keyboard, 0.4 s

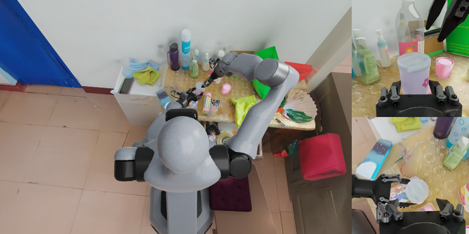R 171 1042 786, -32 91 25, 60 -1 80, 81. L 144 1148 803, 61 34 72, 76 0 -65, 59. Camera 1254, -2 89 46, 100 2 0

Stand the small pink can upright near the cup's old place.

R> a5 f19 w6 x1 L> x17
